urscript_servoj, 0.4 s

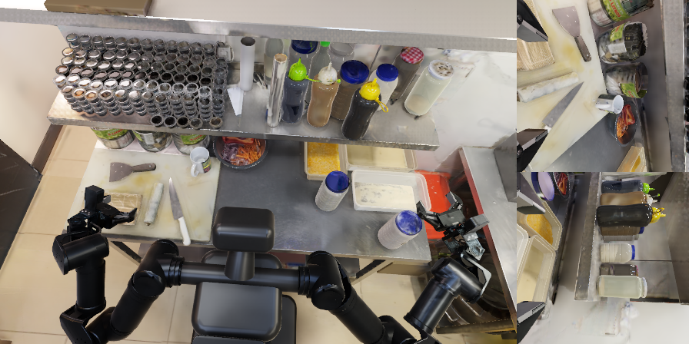R joints 36 -42 -69 -100 -54 22 59, 329 -611 316, 93 36 0, 36 -93 1, 107. L joints 36 28 74 -152 26 76 -67, 254 439 225, 74 -30 -60, -36 -93 2, 107. Camera -165 -45 1275, 49 2 -87, 7 -100 2
servoj([0.6232, -0.7349, -1.2056, -1.7397, -0.9508, 0.3766, 1.0253]) # right
rq_move(0) # right
servoj([0.6258, 0.4927, 1.2968, -2.6591, 0.4620, 1.3289, -1.1644]) # left
rq_move(0) # left

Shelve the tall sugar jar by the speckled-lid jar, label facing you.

servoj([0.6695, -0.5850, -1.2443, -1.5553, -0.8595, 0.1861, 1.4199]) # right
